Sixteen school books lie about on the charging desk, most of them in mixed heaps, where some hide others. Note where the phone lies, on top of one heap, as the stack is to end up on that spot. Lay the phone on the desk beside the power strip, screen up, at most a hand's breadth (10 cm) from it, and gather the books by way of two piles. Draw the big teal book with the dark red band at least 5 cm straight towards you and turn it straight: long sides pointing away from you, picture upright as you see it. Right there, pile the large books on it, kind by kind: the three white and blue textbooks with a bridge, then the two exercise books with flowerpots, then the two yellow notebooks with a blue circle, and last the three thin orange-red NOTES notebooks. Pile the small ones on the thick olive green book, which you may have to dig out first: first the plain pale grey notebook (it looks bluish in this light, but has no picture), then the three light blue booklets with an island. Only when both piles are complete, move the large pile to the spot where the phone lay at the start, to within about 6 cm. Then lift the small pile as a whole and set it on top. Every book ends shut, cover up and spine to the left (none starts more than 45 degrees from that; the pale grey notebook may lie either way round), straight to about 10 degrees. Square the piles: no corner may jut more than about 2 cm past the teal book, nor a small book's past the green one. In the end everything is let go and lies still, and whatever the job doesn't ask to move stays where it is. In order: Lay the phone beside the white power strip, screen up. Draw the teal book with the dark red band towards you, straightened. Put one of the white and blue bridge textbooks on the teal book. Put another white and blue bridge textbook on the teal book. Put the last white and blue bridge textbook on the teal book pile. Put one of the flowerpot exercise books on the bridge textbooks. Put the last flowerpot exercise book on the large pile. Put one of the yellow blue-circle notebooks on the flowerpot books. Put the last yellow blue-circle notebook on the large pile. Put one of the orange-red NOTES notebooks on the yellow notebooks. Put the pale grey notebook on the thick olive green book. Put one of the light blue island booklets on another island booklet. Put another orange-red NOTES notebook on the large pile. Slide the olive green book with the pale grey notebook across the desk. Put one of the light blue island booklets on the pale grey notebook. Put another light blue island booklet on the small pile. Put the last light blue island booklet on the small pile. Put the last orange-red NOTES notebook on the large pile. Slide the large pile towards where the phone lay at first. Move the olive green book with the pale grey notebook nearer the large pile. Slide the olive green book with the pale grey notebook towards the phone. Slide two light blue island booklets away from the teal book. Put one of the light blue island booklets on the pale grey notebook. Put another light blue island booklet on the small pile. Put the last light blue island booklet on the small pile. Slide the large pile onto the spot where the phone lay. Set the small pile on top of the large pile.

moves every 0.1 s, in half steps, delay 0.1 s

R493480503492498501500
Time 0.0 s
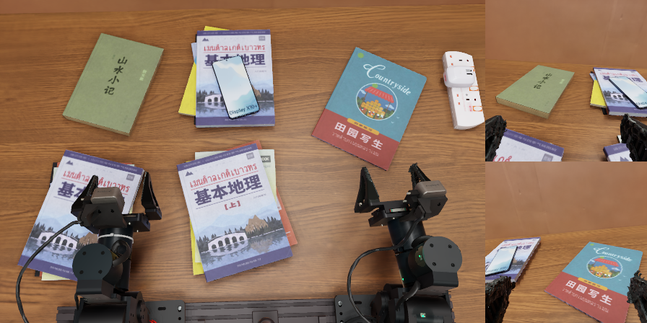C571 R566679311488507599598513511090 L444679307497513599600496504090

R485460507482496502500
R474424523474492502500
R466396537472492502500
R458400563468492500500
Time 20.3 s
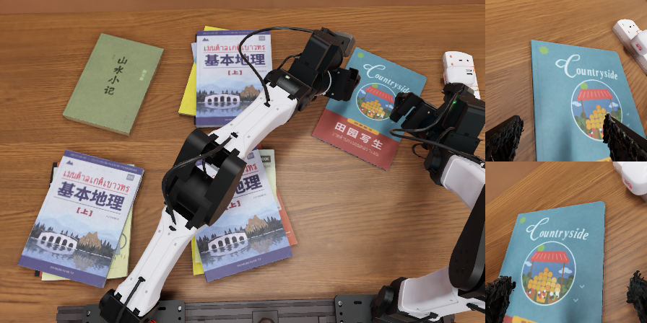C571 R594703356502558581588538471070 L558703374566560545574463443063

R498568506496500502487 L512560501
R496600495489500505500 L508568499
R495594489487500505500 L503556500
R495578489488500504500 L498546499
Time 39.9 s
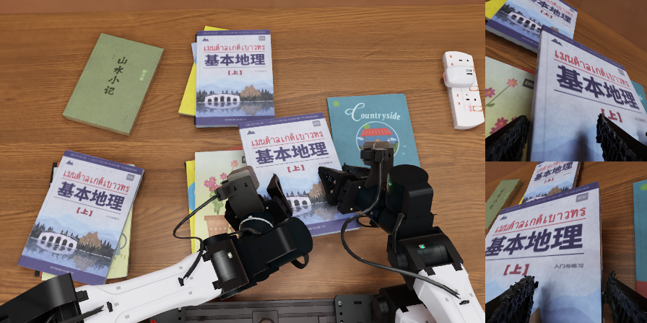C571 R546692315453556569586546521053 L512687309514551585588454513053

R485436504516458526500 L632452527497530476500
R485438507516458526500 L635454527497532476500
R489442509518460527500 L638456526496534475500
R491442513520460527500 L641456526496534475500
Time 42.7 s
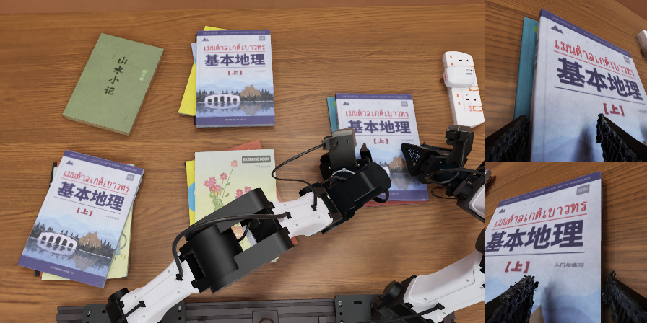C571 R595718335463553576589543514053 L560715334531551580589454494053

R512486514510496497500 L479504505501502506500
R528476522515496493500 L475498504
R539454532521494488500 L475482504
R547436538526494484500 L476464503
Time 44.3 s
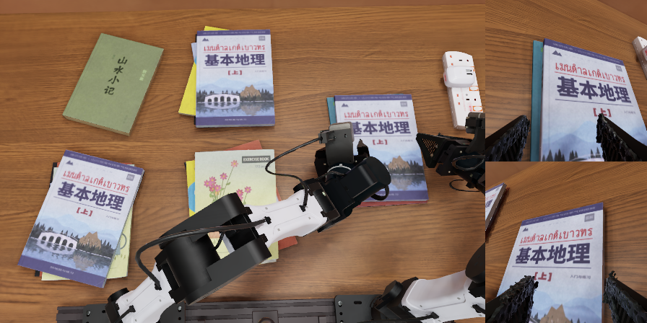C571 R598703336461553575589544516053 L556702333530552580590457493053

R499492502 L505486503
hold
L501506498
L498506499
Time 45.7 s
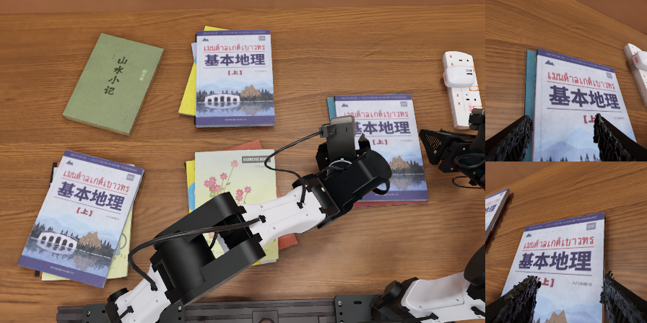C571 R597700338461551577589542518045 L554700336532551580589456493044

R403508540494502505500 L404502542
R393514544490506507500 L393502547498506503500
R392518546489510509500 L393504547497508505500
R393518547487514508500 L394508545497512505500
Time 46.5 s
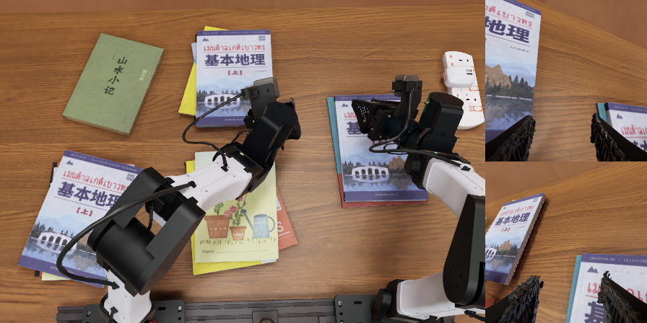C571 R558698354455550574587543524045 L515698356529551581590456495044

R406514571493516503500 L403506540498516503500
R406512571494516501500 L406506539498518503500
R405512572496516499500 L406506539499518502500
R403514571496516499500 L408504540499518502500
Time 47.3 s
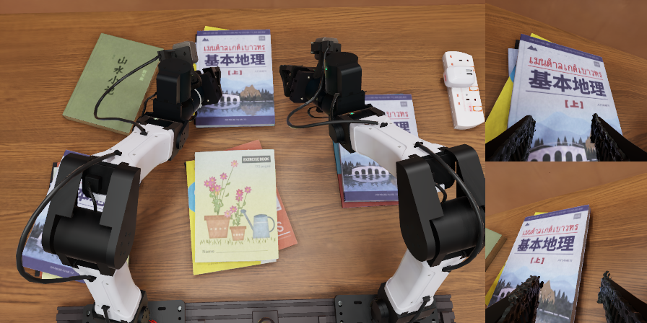C571 R520696375456550575587545521044 L475695375532551580590457492044

R453522538497512498500 L468520524496514499500
R477526525497510498500 L492526511496512499500
R491526516497510498500 L507524505496510499500
R499528509495508497500 L512524501496508499500
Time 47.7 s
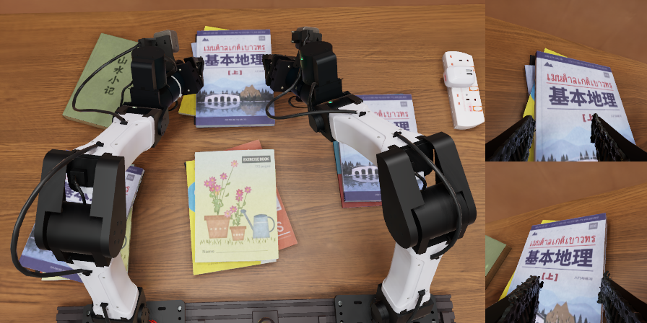C571 R516696378458550576587545519044 L472695377534551579589457489044

R497526508495506497500 L510522503496506499500
R495526507497504498500 L510522503494506501500
R495526507 L508522503494504501500
R496524502 L507520500
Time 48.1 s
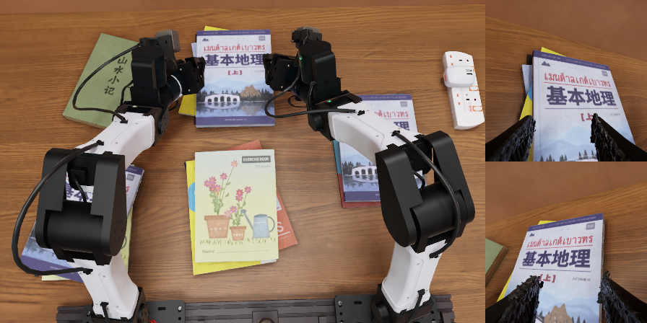C571 R516699379460552575588544517044 L472697377535552578589457488044

R498510503 L506512499
R499498504 L504506501
R499496504 L504500501
hold
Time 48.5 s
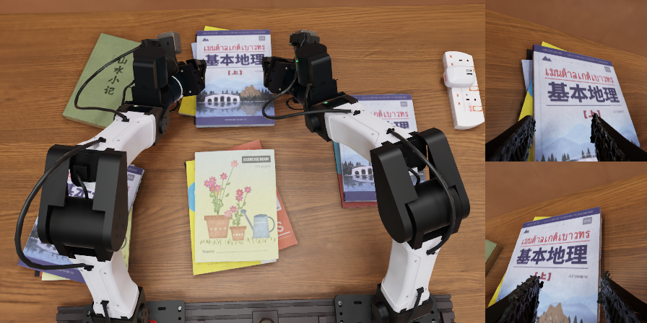C571 R516699379460552576588544516044 L473698378536552577589457488044

hold
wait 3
R497522505 L502522504
R493544510 L501544508
R494566508 L501564508
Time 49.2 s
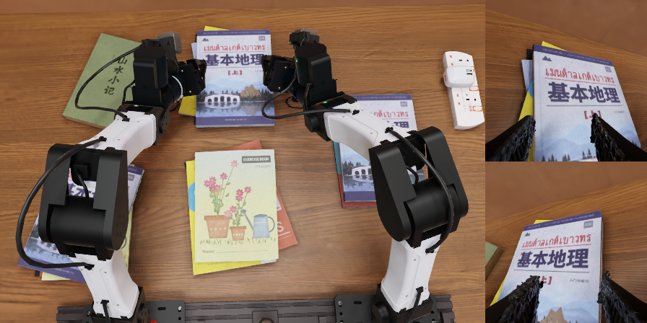C571 R515701381460550577588544517044 L473700379536552578589457488044

R495576504 L501572506
R497560500 L500560500
R500548497 L499552494
R502532494 L499538492
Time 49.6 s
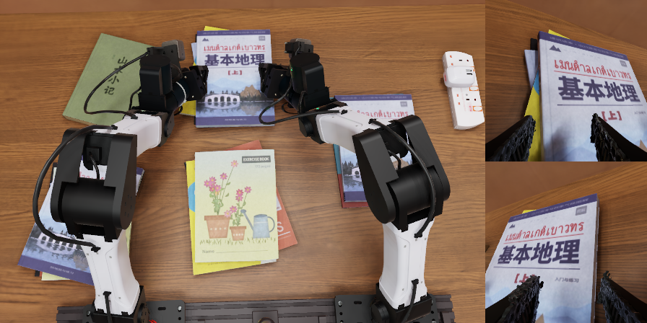C571 R514712382460550576588544517044 L473710381536552578589457488044

R503526492 L498532489
R503526492 L498530489
R504530491 L498530486
R505526489 L498528486
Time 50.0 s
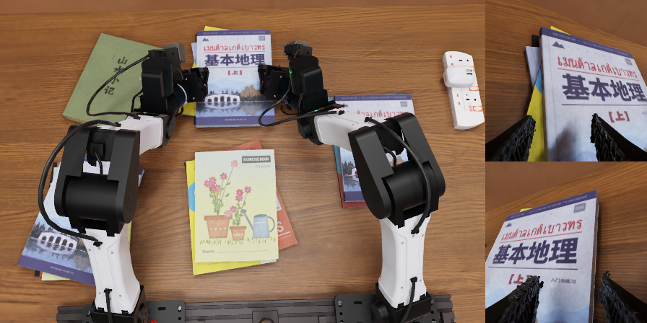C571 R514714382460550577588544517044 L473711381536551578589457488044

R505520489 L498522486
R504514491 L498520486
R504516491 L498520486
R504516491 L498520486
R504516491 L498520486
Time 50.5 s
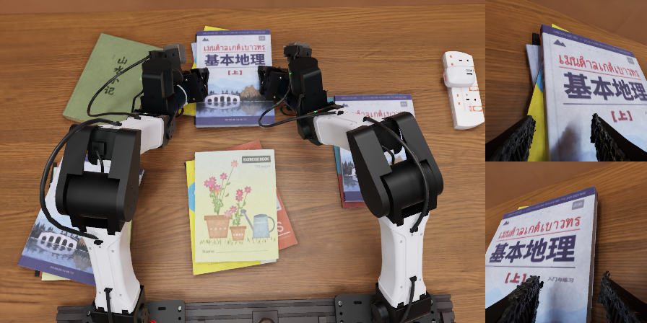C571 R514714382460550577588544517044 L473712381536551578589457488044

R504514491 L498518486
R503512492 L499512492
R502506494 L498504496
R501504496
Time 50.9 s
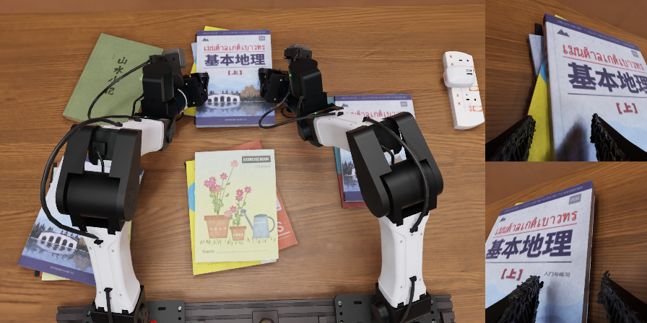C571 R514716381460551576588544516044 L473714379536553577589457488044

hold
hold
hold
R487498494 L512500494
R475498487 L524502490501502498500
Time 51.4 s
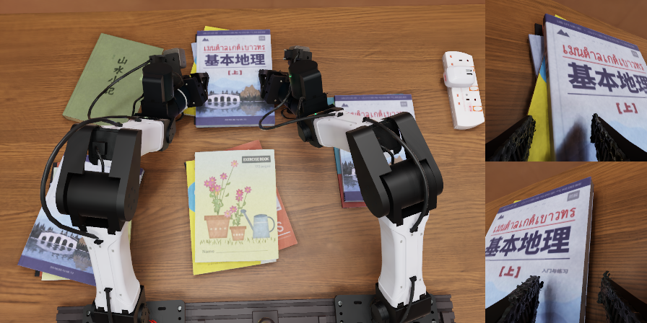C571 R514716381460552576588544516044 L473714379536552577589457488044

R465496483500496503500 L535500488500506497500
R464490485499492504500 L544498487497510493500
R447484478498482513500 L560492481496518488500
R424476469496472519500 L573486476495528482500
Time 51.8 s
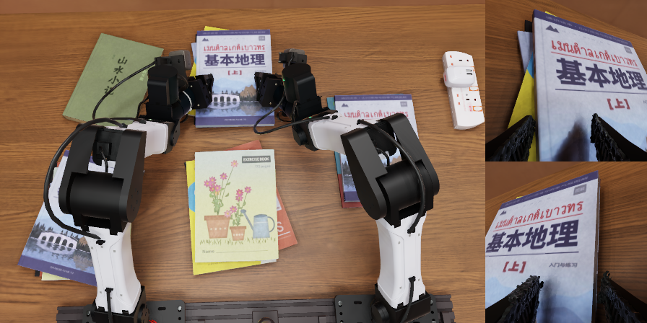C571 R512717379461552576589543516044 L475714378537551577589457486044

R413472463497466522500 L585482470496532478500
R402468458495460524500 L595480466497538476500
R401454460498460523500 L595464469499536477500
R402438462500460524500 L594446471500536476500
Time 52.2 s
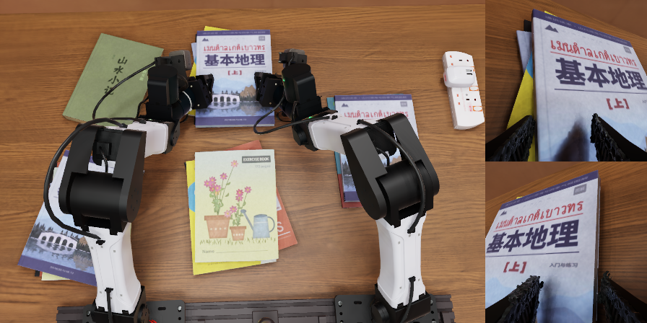C571 R512717379461552576589543516044 L476714378537551577589457486044

R401414464503460524500 L594422474505536476500
R401390467504460525500 L597398478507538476500
R399368470509460526500 L597378480510538475500
R399346477514462529500 L595356486515536476500
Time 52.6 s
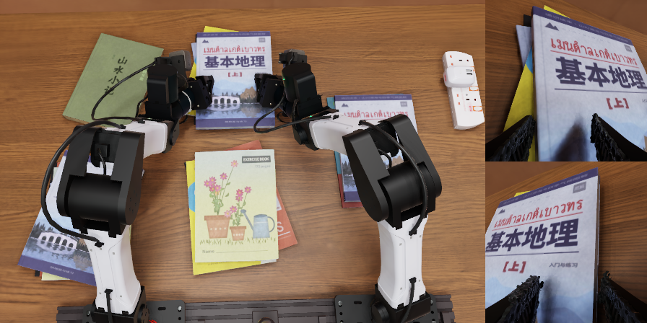C571 R512717378461556573589543515044 L476714376538555574589456487044

R398326482518462530500 L595336494520536475500
R398310485521464529500 L594322498525534476500
R403298485522464531500 L597316498525534476500
R407296483524464532500 L599316494525534476500
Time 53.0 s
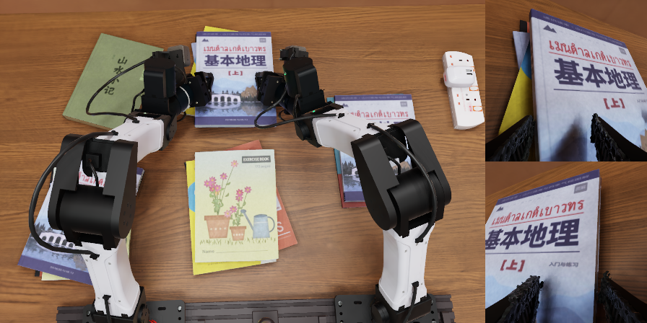C571 R512708376461557572589543514044 L476703375539555574589455487044

R424304473522464531500 L615322483523534475500
R441316463521462529500 L632330473522534476500
R462340453519462528500 L652352458520534475500
R477366442518460527500 L666372448517532475500
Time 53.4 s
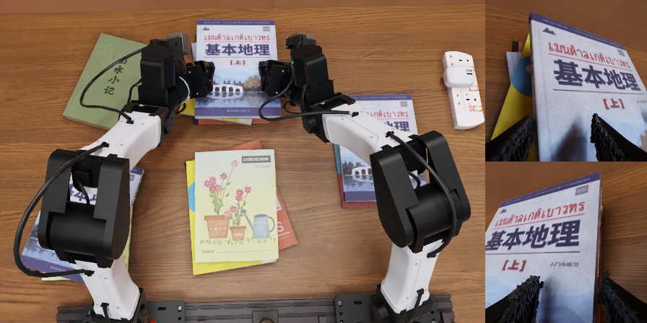C571 R516696376460554574588545515044 L480694374539553575588455486044

R482398431515458523500 L670394439515532476500
R478416428514456522500 L666410431512530476500
R475420428514454522500 L660420427510528475500
R475416431515452523500 L657418430510526475500
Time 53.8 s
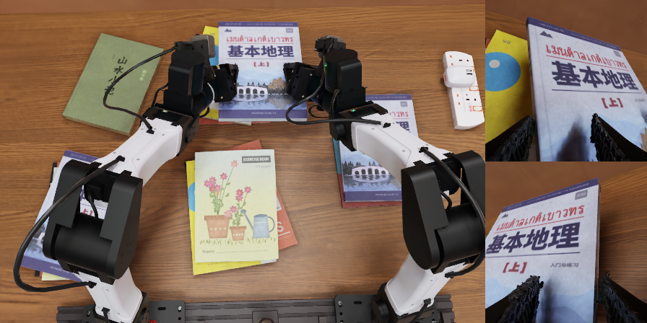C571 R531696369462555574588545512044 L495691368540553575588456484044

R476410434517452524500 L657412430510526473500
R477410435518452523500 L656410431511526474500
R476412434518452523500 L653410432510524473500
R476416434518452523500 L653412432510524473500
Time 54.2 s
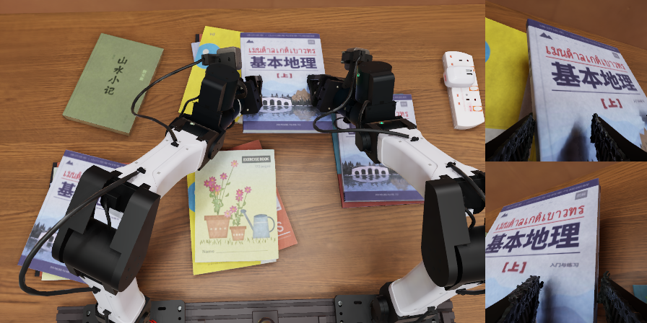C571 R544696363462555574588545512044 L508691361539553575588456485044

R476420434517452522500 L653418432507524473500
R478424433515450523500 L653424432506522475500
R480424435517450524500 L653426432504522473500
R481428437518452523500 L654426435504522473500
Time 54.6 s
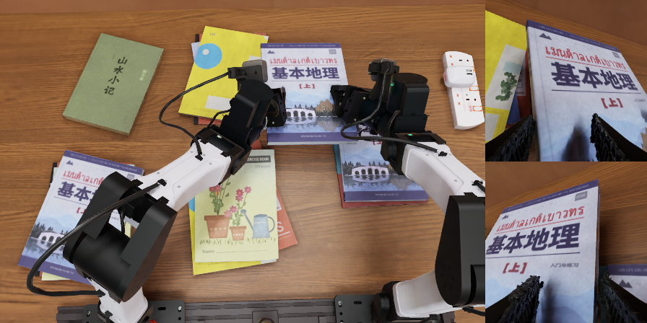C571 R556696356460555573588546513044 L520692353539554575589456486044

R481430437518452523500 L652424441505520472500
R483434437518454523500 L652424444505518472500
R483436437520454524500 L651426442505518472500
R484438440520454524500 L651428442504516471500
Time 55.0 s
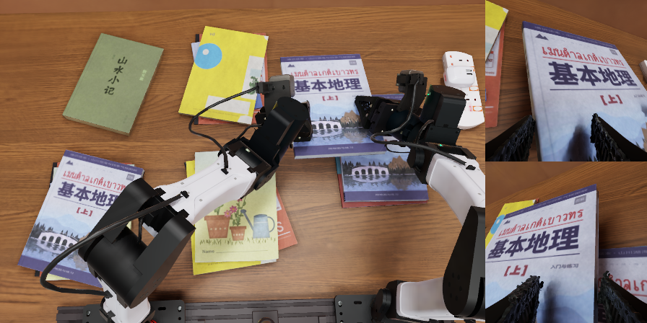C571 R567696351460555573588546513044 L531692347538554575589456486044

R483440441520454524500 L648428443505516469500
R484442442522456525500 L648428443505514469500
R486440446524456525500 L648428440505514469500
R489442450524458525500 L646426439502514470500
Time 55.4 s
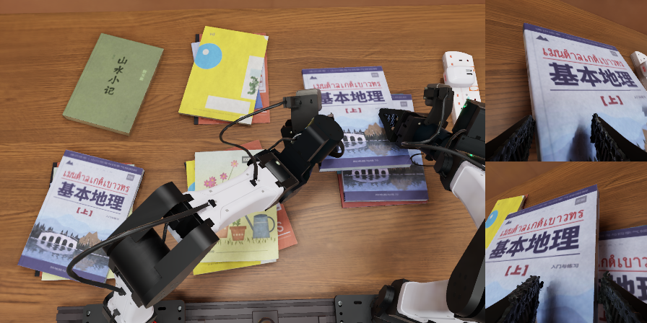C571 R581698343460556572587548512044 L544694340537555575589457487044

R490446456527460524500 L643432439502514470500
R491448467530462524500 L644434442503512468500
R482470473529462525500 L636450446503512465500
R473490479528464527500 L626466450503514465500
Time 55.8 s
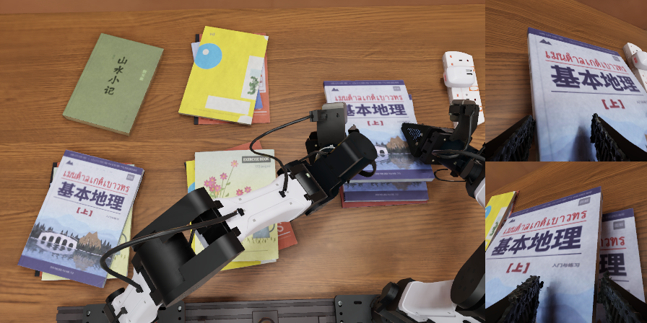C571 R590700338460555573588546513044 L554697336536554576590457488044

R457504484526464526500 L608480458501514467500
R445510488523466526500 L596486465503514468500
R436514489520470527500 L586486472502516470500
R433518487516472529500 L578492472501516474500
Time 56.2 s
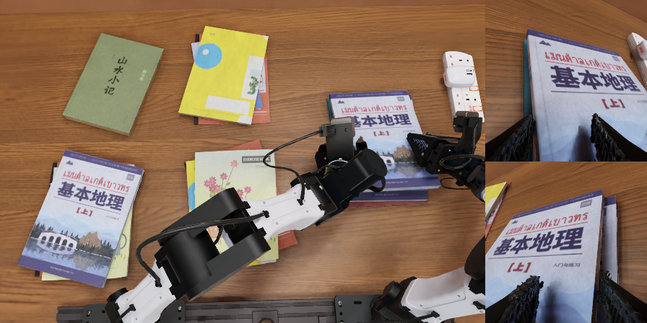C571 R594709337459554573588544517044 L558706335535553577589456490044

R431514483512474531500 L574492464497518476500
R431510480509476533500 L572494460496520478500
R431496483510478531500 L573484459496522475500
R434488485510478531500 L575478460496522475500
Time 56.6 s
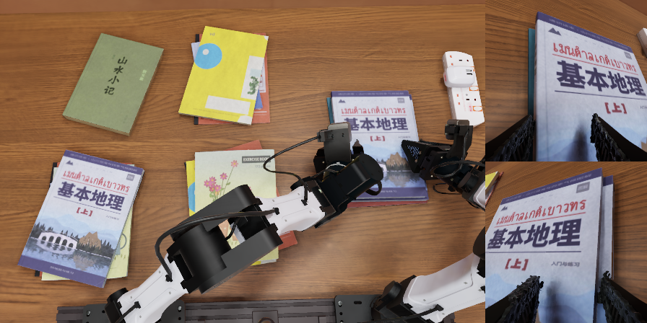C571 R594716336458554573588544518044 L557713335534553578590457491044

R454490492507484522500 L551482470499514484500
R475494497505490511500 L525492481500506493500
R492496501504494505500 L509498487501500498500
R507496505503498500500 L493502495503494502500
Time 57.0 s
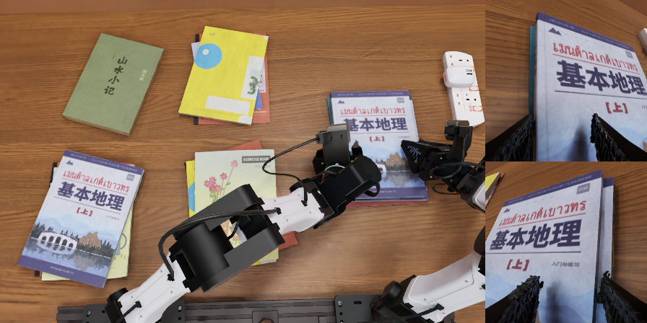C571 R594716336458553574588544519044 L557713335533552578589456491044

R521486512508498496500 L485500494
R537476521514498490500 L479496492
R545454530520498485500 L476476495
R553434535525498481500 L482448502503496495500
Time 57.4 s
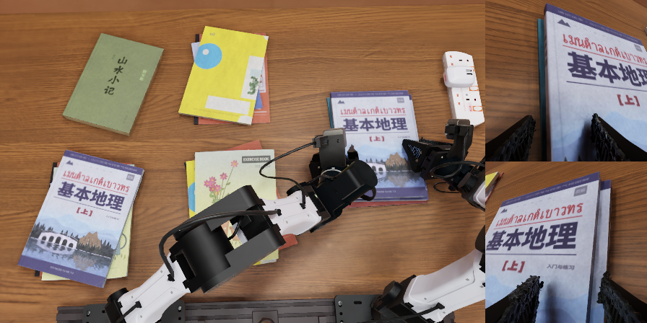C571 R597715338460552575590539520044 L554716333532554578591458492044

R545408537528496481500 L493412507507496490500
R537386534530496482500 L505384511510498485500
R506398499506496502500 L503380510507498490500
R479418468482498522500 L495390504503498500500
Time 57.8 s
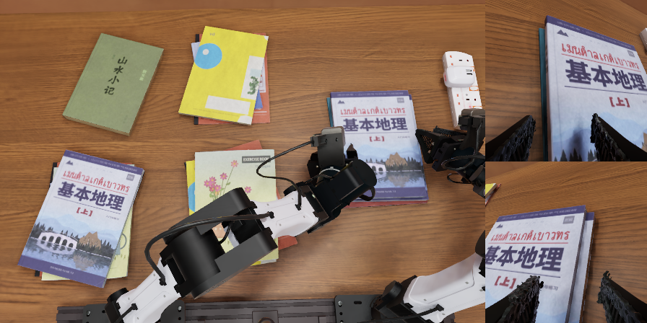C571 R599707339460553574590539520044 L552708332532555577591459492044

R483440476488498516500 L501412506
R501446498506498502500 L512420511507498490500
R511452512514498498500 L512432514508498489500
R510456510514498498500 L509438511507498490500
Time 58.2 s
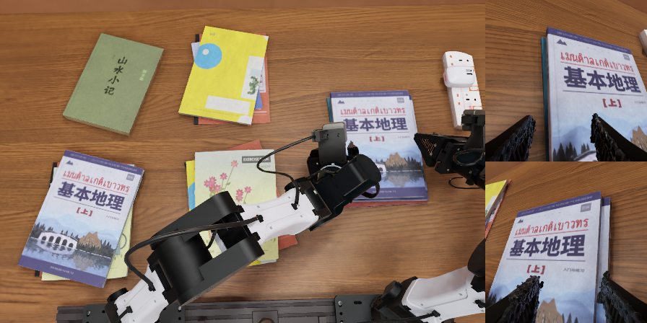C571 R596705336457556571587545517044 L552706332531556577592461492044

R509456511514498498500 L512438511508498489500
R510456510514498498500 L512438511508498489500
R509462509511498498500 L510444510507498490500
R504476505507498500500 L504464508505498493500
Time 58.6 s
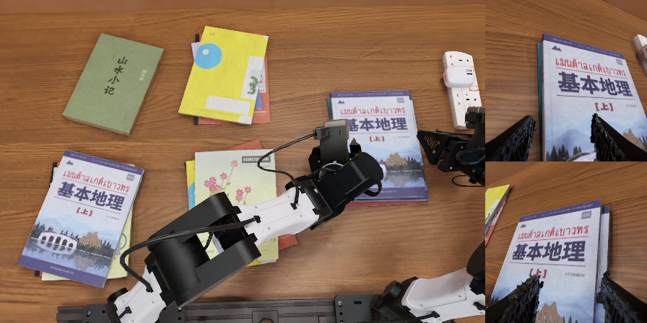C571 R598701337457553573588544520044 L554698333533553578590457491044

R499490502 L499486504
L496502502
L496506502
L497504500
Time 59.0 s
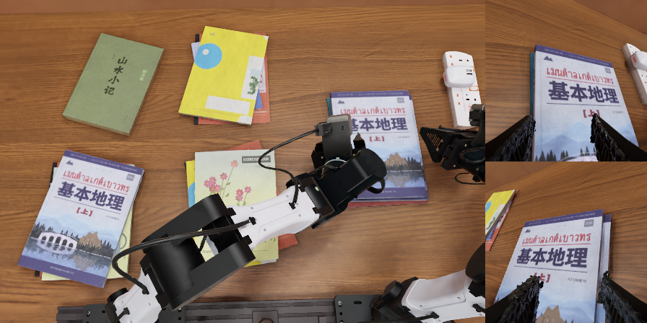C571 R597700337456552573587544521044 L554697333533552579589456491044

L497506500
L497506500
L500506500
L500504500
L500504500
L500504500
L500504500
R476500493498500499508 L475504494500500500508
R452500485498500499508 L451504490500500500508
R415504472497502500505 L413506480499500502505
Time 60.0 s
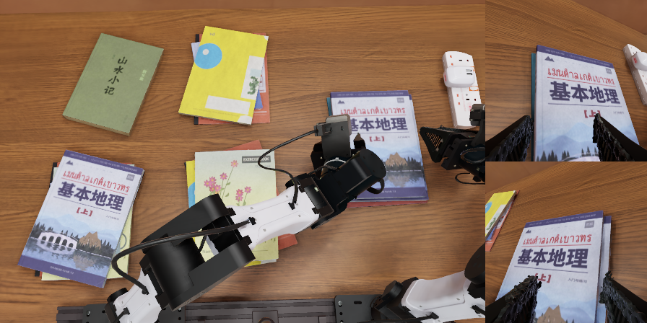C571 R596698337458551575588541522051 L551698332533552579590457491051

R386514464494502505500 L390500479
R372520456484504508500 L376498474499506502500
R371522453476508510500 L374502470499510502500
R373524454473510508500 L375508466498516503500
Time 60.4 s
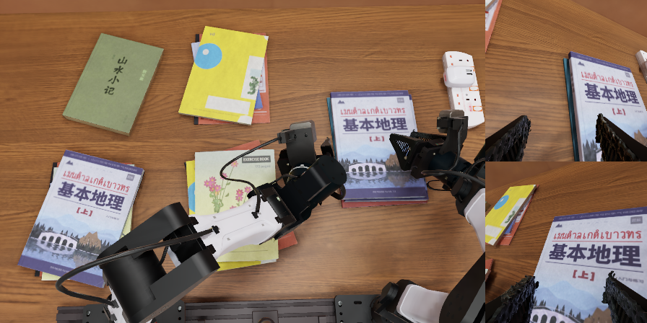C571 R571696330453552572587541526052 L528696329532551580589455493051

R379524456473512508500 L377512462497518505500
R385526458471516506500 L380514462497520505500
R390526459471518506500 L384512460498522503500
R391528460470520504500 L385514458498524503500
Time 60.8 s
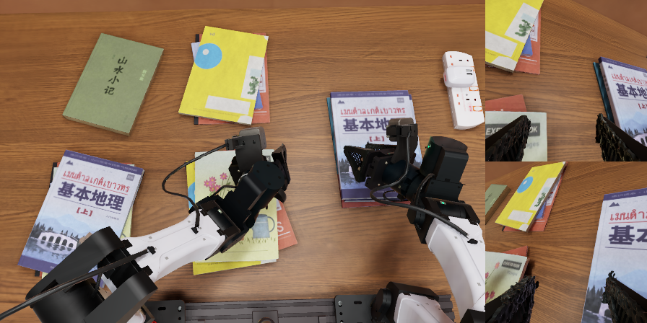C571 R550695324450556566585545527052 L508696326533551580589456491051

R395532458469522502500 L390514454498526503500
R398534457468524500500 L393512454498528503500
R402530462471526499500 L397514452497528505500
R402520472476526500500 L399518448495530504500
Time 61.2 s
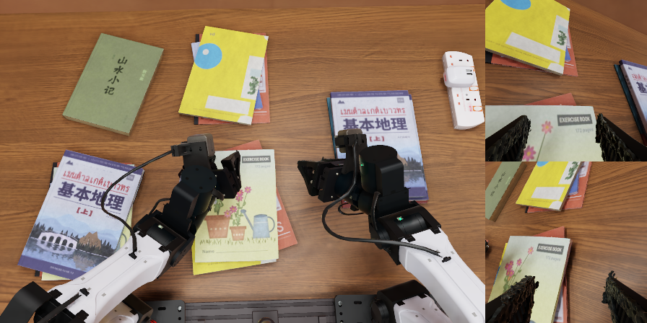C571 R527697314448564556584549523052 L485695322535551579589457489051

R398510482480526501500 L405518448497534500500
R396508481481524499500 L410516447498536499500
R395508479481524499500 L420512446500540500500
R395506482484522498500 L428508446504542498500
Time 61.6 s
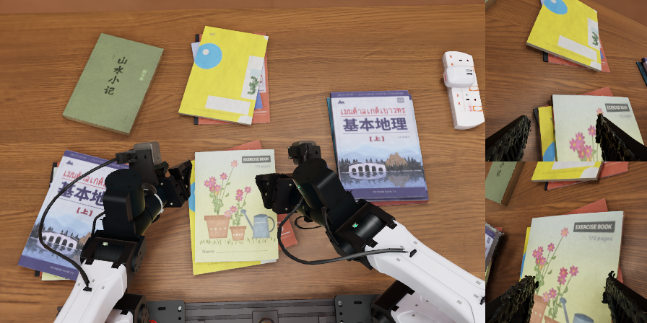C571 R507697308449570550585551516052 L461697316535555576590457490051

R393506481486522500500 L431500452508544496500
R401508481486520500500 L441484463515544496500
R405508482487518501500 L442466478523544499500
R411510484488516499500 L444464485528540502500
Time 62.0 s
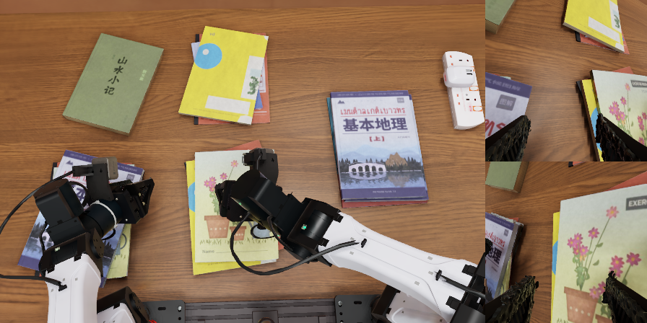C571 R488696303450574545585552509052 L444700308543560567587452488051

R412510482488514499500 L438464491533536506500
R411512481491512499500 L431468493533532506500
R407512479491510499500 L421474493531528508500
R399514473488510499500 L407476493534526511500
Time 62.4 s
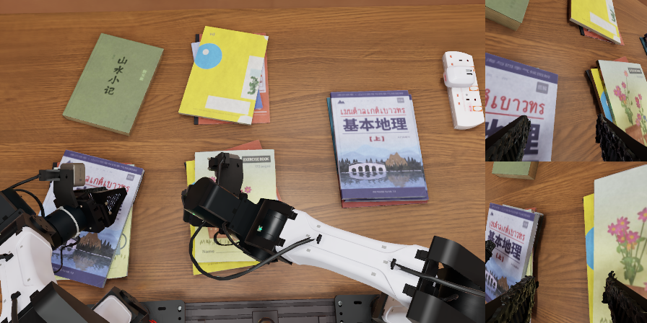C571 R472695298450577540585553504052 L431698304551558564583448480051

R390516472487510498500 L395478492533524516500
R381516467488508499500 L382484490532522517500
R375516466490508500500 L374488487529520518500
R382518466494508498500 L378496485525516517500
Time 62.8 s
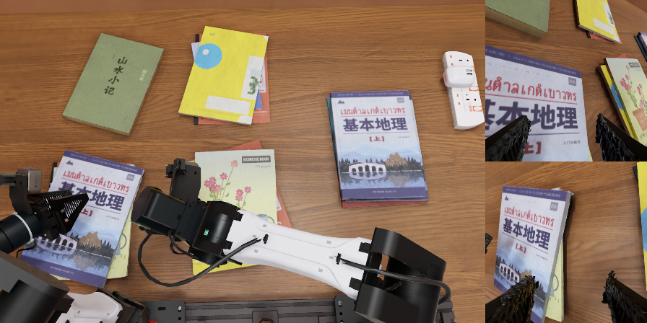C571 R452694292449579534584554500052 L412695301556554563581449472051

R390520469498510499500 L388500485520512517500
R411522477501510498500 L414502486515510513500
R431524483502510497500 L432504489513506509500
R463528493503510495500 L463506493511504505500
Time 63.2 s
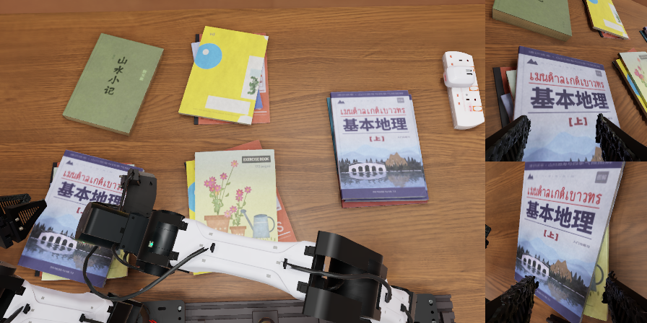C571 R436693287449580532584555498052 L396694298556554563583455466051

R483528500505508496500 L484506498509502501500
R496532502505508493500 L496504502507500497500
R499532502505506493500 L498504503507500497500
R497532500505506493500 L498504503505498496500
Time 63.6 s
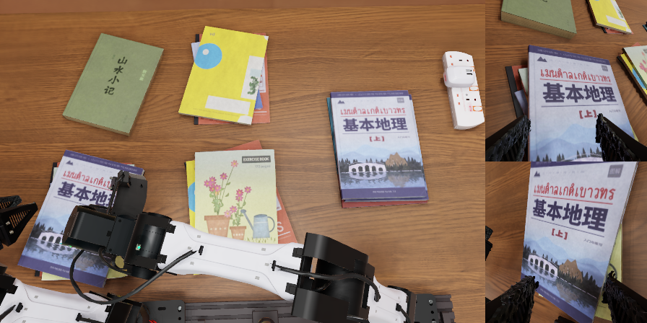C571 R434693287449579533583555497052 L394694297555554563583458463051

R497534500505504493500 L499504504506498495500
R498528499503504495500 L499502504505496496500
R500516500 L498500506505496496500
R499504502 L499498504
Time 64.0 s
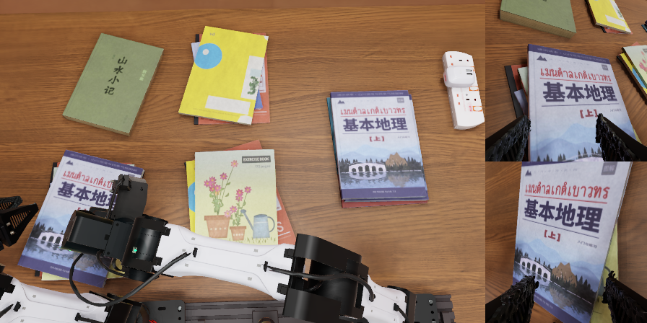C571 R434696287451580535585553496052 L394695298556553564583458463051

hold
hold
hold
R501504498
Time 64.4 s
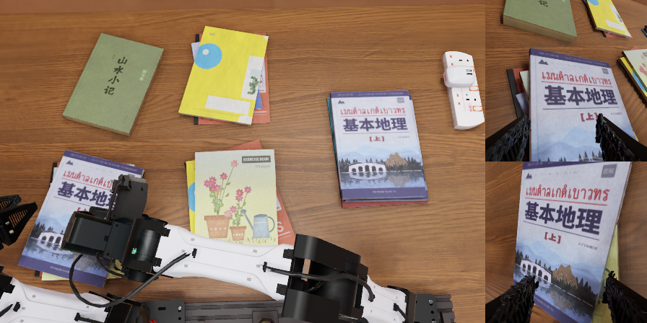C571 R434696287451580536584553496052 L394694298555552565583458463051

R501504498
R501504498
R501504498
R501504498
R501504498
hold
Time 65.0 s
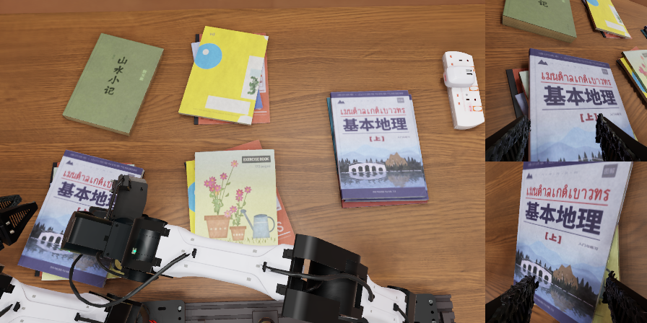C571 R434696287451580536584554496052 L394695298556552565583457463051

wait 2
R500526507 L502522504
R497548515 L507544507
R503572517 L511560508
R508582516497498493500 L515562510497500493500
